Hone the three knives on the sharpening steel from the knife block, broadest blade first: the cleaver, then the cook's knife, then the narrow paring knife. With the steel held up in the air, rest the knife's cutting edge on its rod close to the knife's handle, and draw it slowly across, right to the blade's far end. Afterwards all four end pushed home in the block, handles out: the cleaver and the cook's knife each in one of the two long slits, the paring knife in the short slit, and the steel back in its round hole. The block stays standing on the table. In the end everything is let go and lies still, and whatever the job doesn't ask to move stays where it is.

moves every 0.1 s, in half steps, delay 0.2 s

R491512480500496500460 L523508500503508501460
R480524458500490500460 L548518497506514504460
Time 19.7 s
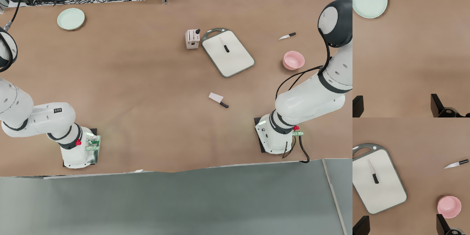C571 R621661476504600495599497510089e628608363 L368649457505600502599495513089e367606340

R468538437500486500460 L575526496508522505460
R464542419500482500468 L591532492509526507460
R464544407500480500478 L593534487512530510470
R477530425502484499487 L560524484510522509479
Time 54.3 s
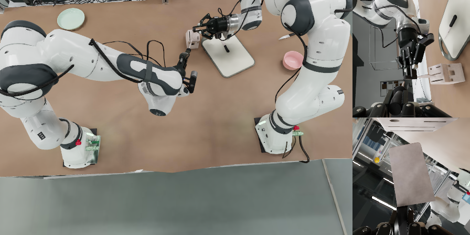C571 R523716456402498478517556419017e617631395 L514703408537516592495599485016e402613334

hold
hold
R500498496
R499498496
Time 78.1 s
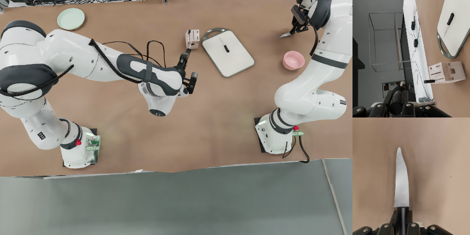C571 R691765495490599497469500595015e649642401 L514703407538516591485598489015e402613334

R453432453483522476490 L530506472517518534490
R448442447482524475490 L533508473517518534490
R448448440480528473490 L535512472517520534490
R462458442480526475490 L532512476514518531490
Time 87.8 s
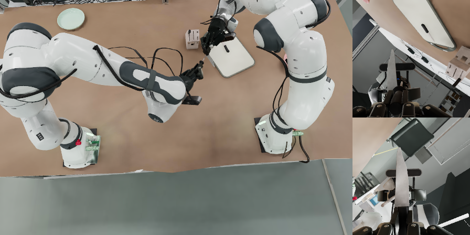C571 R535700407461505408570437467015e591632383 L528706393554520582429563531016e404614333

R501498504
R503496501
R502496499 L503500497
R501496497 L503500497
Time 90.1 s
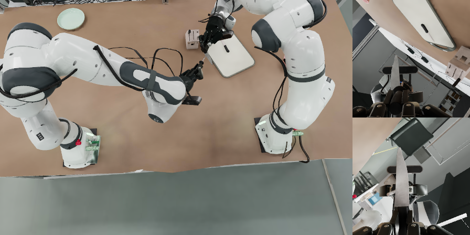C571 R532699409462504408571438468015e591634384 L528707393554520582429563531016e404614333

R483490513
R483490513
R483490511
R483490511
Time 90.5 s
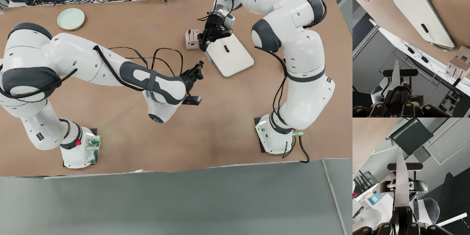C571 R531697410462504408571438468015e591634384 L528706393554520582429563531016e404614333

R483490511
R483490511
R483490513
R481490513
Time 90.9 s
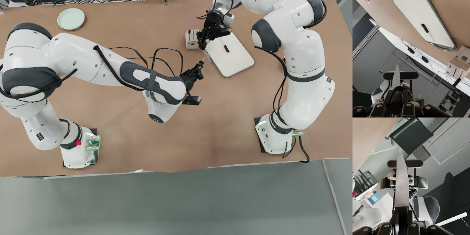C571 R529695410462504408571438468015e591634385 L528706393554520582429563531016e404614333

R481490513
R481492511
R483492511
R483492511
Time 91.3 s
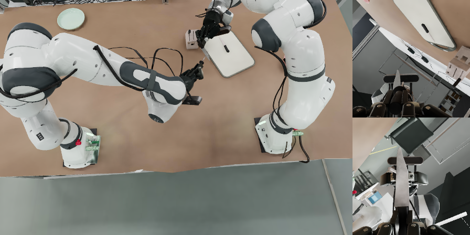C571 R528693411462504408571438468015e591634385 L528706393554520582429563531016e404614333

R481492511
R481490513
R481492513
R481492513
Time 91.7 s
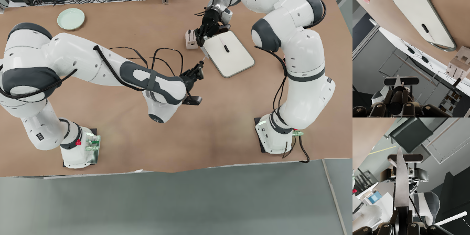C571 R527691412462504408571438468015e591635385 L528706393554520582429563531016e404614333

R481492511
R481492511
R481492511
R481492513
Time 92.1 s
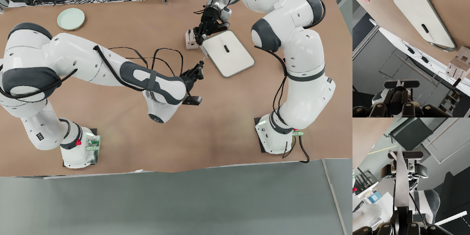C571 R525690413462504408571438468015e591635386 L528706393554520582429563531015e404614333

R481490513
R481490513
R480488514
R479486512
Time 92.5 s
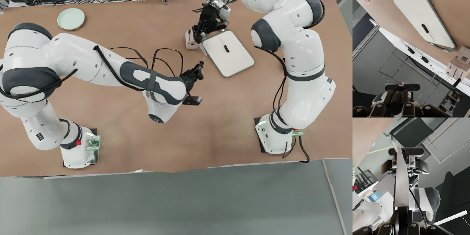C571 R523688414462504408571438468015e591635386 L528706392554520582429563531015e404614333

R481478513 L497500503
R482472515 L497500503
R491470527506506504490 L497500503
R499470539510512509490 L497500503
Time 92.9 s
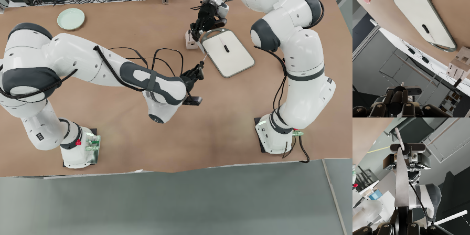C571 R521685416462504408571438467015e591636387 L529706392554520582429563532015e404614333

R514480557516520520490 L497500503
R524486570521528528490 L497500503
R533496577527534533490
R535500579530536536490
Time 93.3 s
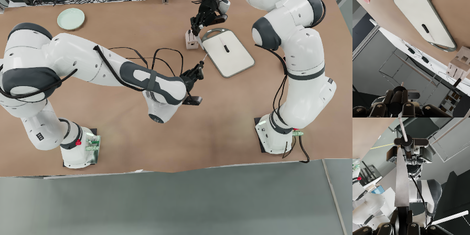C571 R522682422456505411574446460015e594635388 L528706393554520582429563531015e404614333

R539504571532538535490
R539508565534538534490
R540514558535540532490 L495500504497498492490
R543520554535540532490 L491498510494494485490
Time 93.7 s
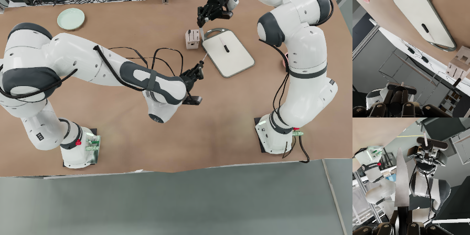C571 R529684435441509420574466442015e599634390 L528706393554520582429563531016e404614333

R547526547535542532490 L483496517488488474490
R549532542536542529490 L475494524484484463490
R550542533538542527490 L469492531482480456490
R549548524538542527490 L463492533480478452490
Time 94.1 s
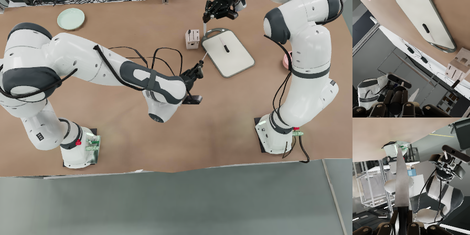C571 R536688445426511434565489425015e603630389 L528706394553519583433569527016e404614333

R543556514539542524490 L460492532480476452490
R539562507540544522490 L459492532480476450490
R527568499541544519490 L458492530478476451490
R516570492540544517490 L456492531478474451490
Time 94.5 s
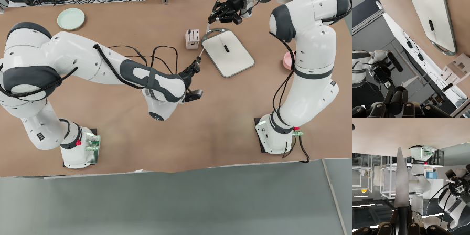C571 R543698451414512451551511414015e606627387 L524705399549516585448584514016e404614334

R496568484542542515490 L453492530478474451490
R477568479543542512490 L453490528478474451490
R455558476543540506490 L454490525478474451490
R446546475539536503490 L457490522482476456490
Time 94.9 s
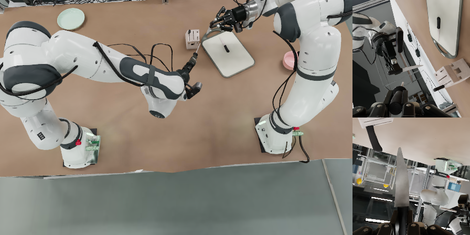C571 R544709453405512472531533411015e607624384 L521705404545516588466594500016e404614335

R452530475532530499490 L461488516484480463490
R462518478523522500490 L466490511487482471490
R475514484518518498490 L470490505490486474490
R481512488514514497490 L471490502492486479490
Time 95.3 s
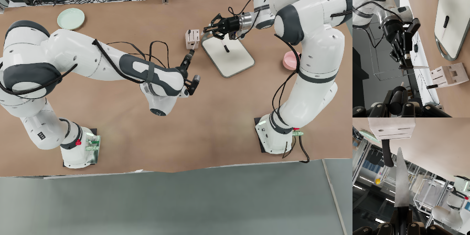C571 R536716453402512488517548414015e605622380 L518704408540516590483598490016e403614335

R485514488512512498490 L473492501493488481490
R486512486509510497490 L475492501494488485490
R489514487507508495490 L476492498495490487490
R489516487505506496490 L478492498496492489490
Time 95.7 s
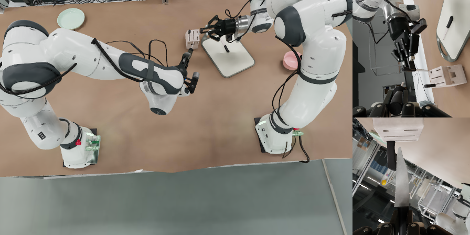C571 R532717454401512493512553416015e604621378 L517704409539516591489599487016e403614335

R490516489505506496490 L480492497498492490490
R492518490502504495490 L479494495499492492490
R496518489502504495490 L481494494499494492490
R500518487502504495490 L483496494498494494490
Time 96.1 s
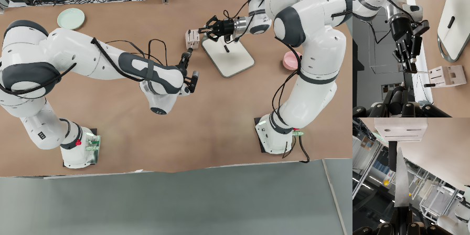C571 R530717454401511495510554416015e604621378 L516703409538516591492599486016e403613335

R500518489502504495490 L486496497
R501518487502504493490 L491496499
R501518487502502493490 L496496501
R501514487
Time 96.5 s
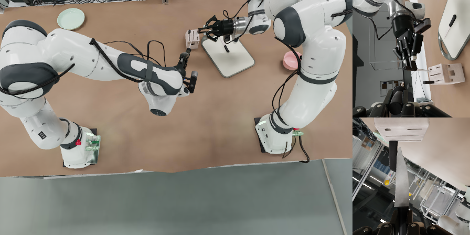C571 R530718454401512496510554416015e604621378 L514703408536516592494599485016e402613335

R503504490
R504498494 L503504501
R506492498 L504504499
R504490500 L504504499
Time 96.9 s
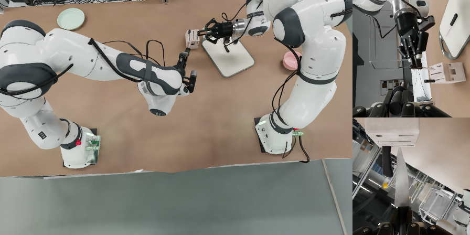C571 R530721452401514496511554417015e603621378 L513702409536516592495599485016e401613335

R503490501 L504502500
R502494499 L503502501
L503502501
L503502501
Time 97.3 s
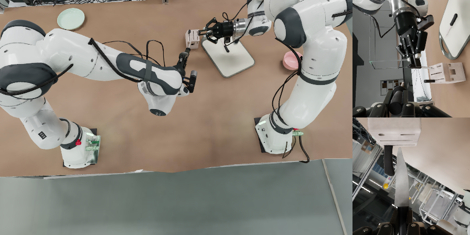C571 R530719453401514497510555417015e604621377 L513702409536516592495599485016e401613335

R499504498 L503502501
L503502501
L503502501
L503502501
R496506501 L503502501
R494508502 L503502501
R489512506 L503502501
R486514507500498500490 L503502501
R486516509 L503502501
R485518512
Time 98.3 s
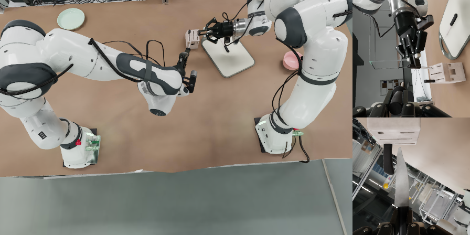C571 R530719452401514496511554417015e604620377 L513703409536516592495599485016e401613335

R484520514502498499490
R485518516
R487514516
R488512515
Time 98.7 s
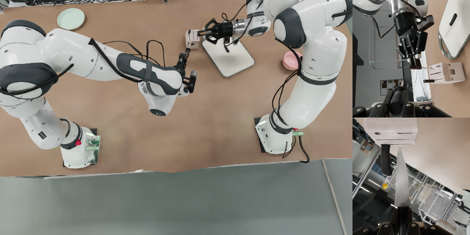C571 R529720452401515496512554417015e603621377 L513703409536516592494599485016e402613335

R488512515
R490512512
R490512512
R495510508
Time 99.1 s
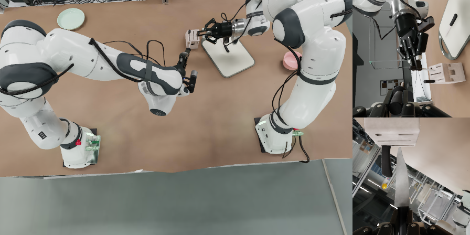C571 R528721453401515496512555417015e602622378 L514703409536516592495599485016e402613335

R498504507
R501500504
R505494502
R504492500
